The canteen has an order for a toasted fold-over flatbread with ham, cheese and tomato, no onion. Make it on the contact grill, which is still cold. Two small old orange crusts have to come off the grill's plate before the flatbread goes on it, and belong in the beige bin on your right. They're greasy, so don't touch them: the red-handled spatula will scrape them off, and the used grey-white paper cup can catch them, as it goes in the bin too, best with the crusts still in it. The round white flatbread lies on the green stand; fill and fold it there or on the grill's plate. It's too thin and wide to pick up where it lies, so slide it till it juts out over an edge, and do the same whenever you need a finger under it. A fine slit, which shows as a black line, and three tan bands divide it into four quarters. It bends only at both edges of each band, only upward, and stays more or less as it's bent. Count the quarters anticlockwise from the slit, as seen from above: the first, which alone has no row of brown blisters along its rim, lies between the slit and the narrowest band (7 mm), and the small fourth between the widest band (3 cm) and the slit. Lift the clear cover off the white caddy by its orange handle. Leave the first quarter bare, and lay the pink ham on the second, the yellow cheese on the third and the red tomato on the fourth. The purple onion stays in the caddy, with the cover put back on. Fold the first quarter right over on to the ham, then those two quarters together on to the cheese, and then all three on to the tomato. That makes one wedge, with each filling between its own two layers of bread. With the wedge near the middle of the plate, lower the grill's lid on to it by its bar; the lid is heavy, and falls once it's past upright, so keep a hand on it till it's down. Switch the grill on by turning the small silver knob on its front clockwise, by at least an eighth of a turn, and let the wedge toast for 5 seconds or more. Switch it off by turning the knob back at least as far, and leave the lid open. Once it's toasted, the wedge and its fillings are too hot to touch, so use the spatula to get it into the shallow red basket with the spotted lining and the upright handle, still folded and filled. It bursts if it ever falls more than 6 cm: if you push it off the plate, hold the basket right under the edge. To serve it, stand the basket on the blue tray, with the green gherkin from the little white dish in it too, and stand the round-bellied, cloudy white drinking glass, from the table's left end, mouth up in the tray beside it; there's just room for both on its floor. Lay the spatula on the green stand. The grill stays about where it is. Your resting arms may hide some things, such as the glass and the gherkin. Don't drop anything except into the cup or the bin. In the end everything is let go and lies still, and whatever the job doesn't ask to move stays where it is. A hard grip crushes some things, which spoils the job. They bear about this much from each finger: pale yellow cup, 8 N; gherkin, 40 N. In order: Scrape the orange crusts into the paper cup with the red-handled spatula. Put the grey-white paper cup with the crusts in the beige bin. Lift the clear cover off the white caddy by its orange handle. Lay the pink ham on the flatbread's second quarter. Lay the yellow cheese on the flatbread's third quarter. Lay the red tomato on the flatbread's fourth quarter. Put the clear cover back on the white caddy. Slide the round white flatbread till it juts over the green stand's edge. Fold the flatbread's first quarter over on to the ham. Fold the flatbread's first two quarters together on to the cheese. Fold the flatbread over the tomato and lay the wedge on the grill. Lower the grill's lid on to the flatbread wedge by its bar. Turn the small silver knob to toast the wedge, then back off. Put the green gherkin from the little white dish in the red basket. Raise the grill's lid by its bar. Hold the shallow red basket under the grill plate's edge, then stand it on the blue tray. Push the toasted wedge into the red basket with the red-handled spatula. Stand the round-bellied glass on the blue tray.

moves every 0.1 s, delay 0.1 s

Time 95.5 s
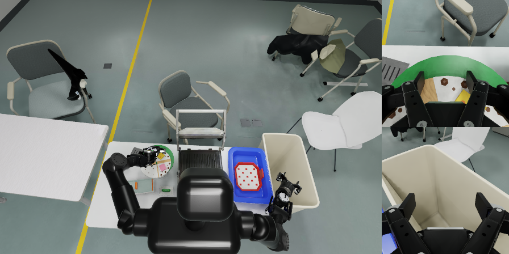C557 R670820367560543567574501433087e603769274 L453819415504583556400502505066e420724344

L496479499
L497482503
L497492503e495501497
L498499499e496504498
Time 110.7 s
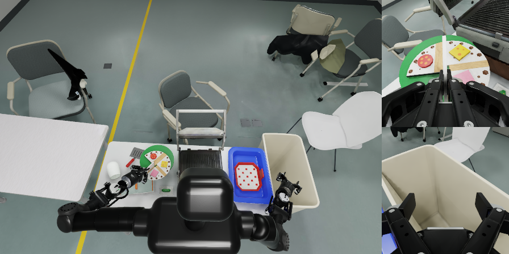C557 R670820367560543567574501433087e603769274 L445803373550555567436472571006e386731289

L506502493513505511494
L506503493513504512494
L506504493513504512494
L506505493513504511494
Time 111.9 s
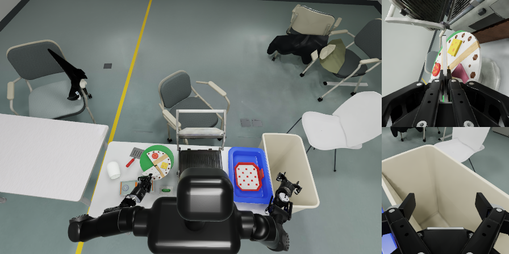C557 R670820367560543567574501433087e603769274 L450808367539526588474411538006e392749280

L502510494506500505494
L502508495507499505494
L501504498507499505494
L501505499506499505494e515515485
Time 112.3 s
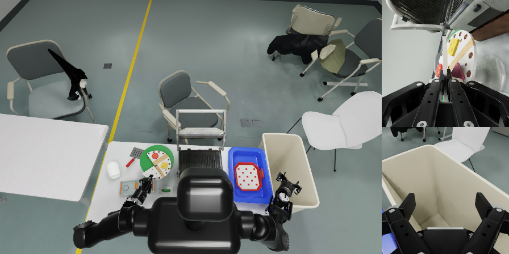C557 R670820367560543567574501433087e603769274 L451811364537520591480406529006e397755275

L501505499507500506494e518517483
L502509495504499503494
L500504498
hold
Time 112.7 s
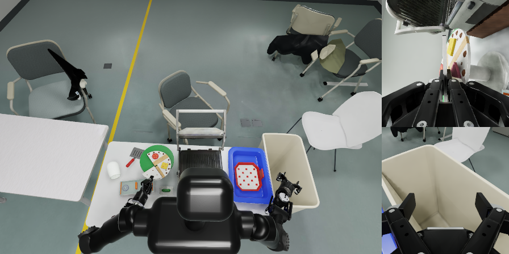C557 R670820367560543567574501433087e603769274 L451813364536516592485404522006e401760271

hold
hold
L499500501500500501514
L499500501500500501511
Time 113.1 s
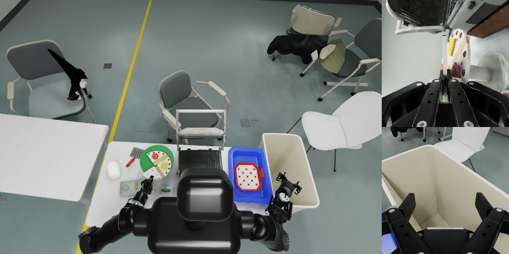C557 R670820367560543567574501433087e603769274 L451813364536515592485404522009e401760271

L500500500500500500508
hold
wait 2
L498500493500499500500
L496500487499498500500
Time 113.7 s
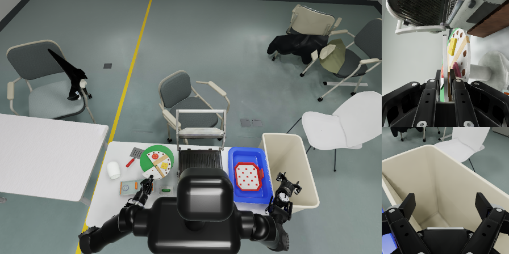C557 R670820367560543567574501433087e603769274 L451812363535515592485403521017e401760270

L495500485
L496500491e509500481
L497503494499495501500e518507477
L500510490497491500500
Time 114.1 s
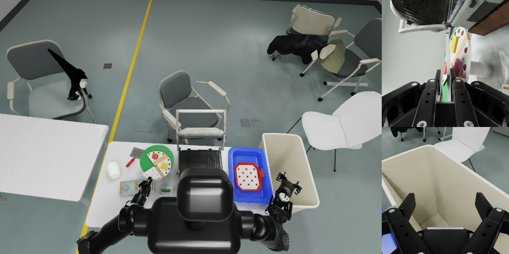C557 R670820367560543567574501433087e603769274 L449812360531516594486403521017e403759265

L501508492498492500500
L500506495499493500500
L501503497499496500500e518506484
L501503497499496500500e521506482
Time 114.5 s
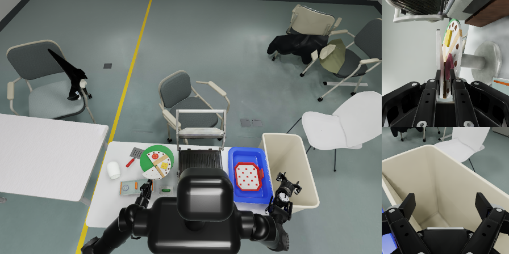C557 R670820367560543567574501433087e603769274 L448814359523517596485403520017e409762259

L501507494498494499500
L500507495498493500500
L500504497499495500500
L502502498496495477540e519504488
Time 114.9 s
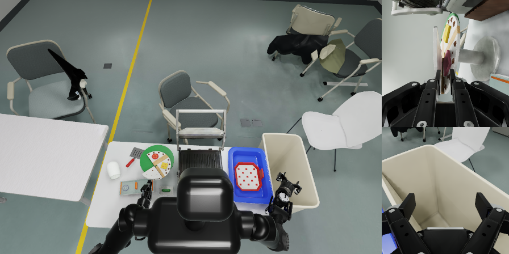C557 R670820367560543567574501433087e603769274 L448816357515518597484404521017e416764254

L501501499494492456540e522505487
L501503497493489450532
L501504498493490450513
L500503499493491449505
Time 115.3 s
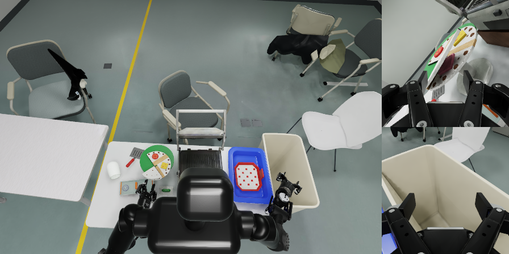C557 R670820367560543567574501433087e603769274 L448815357515518597423441523061e421765251

L500502499493491450500
L502501499494491451500e499500501
L503499500495492450500
L502499501495492452500
